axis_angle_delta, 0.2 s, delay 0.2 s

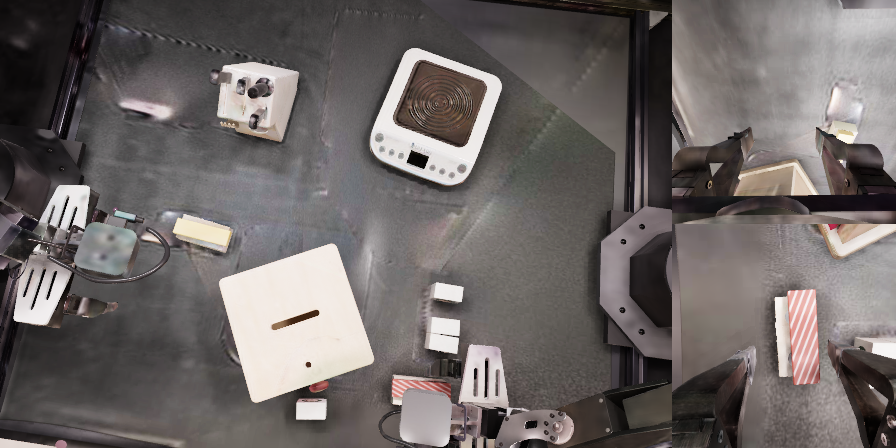R -195 -154 40, -3 43 -90, 100 6 0, 56. L -95 255 95, -13 -25 -96, 99 -2 -13, 63. Camera -124 -27 705, 21 4 -98, 13 -99 -1

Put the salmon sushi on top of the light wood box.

right position: 0.2 1.4 -2.6; rotation: -0.26 -0.36 -0.89 0.6; gripper: 5.6
left position: 0.0 0.0 0.0
